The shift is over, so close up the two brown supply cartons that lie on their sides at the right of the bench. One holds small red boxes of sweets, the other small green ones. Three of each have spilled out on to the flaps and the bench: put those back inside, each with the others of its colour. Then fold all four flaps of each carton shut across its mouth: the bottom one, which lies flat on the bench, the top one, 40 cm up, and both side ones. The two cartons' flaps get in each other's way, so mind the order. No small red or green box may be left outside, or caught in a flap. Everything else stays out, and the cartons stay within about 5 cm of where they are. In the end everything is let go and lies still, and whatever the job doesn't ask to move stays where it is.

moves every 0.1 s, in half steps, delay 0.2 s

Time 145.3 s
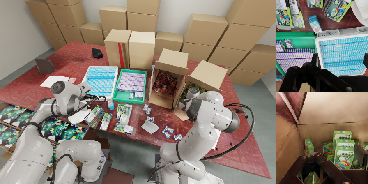C550 R645745405530594517431509571062e590614310 L410674376503588547401497511088e411628226

R465432387507486505460
R464416367513482505460
R467402357521480504460
R472422386518484500460
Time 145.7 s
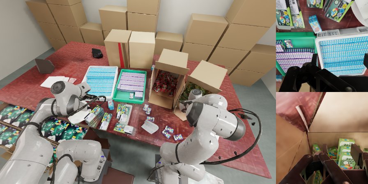C550 R641738392527595516428509569045e584608299 L410674376503588547401497511088e411628226

R472420384518484500469
R472418382520482500479
R473410372522480499488
R470400365526478499500
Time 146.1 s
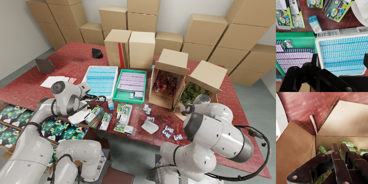C550 R639728378524594523424503564012e574602283 L410674376503588547401497511088e411628226

R468424397520484500500
R466450434514488500500
R468474470510492501500
R477492489506494501500
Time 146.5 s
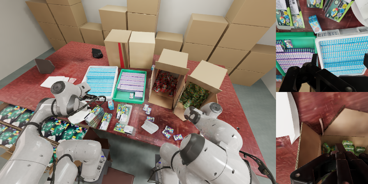C550 R639715360521592534419498558000e564603259 L410674376503588547401497511088e411628226

R485500496
R494502497
hold
hold
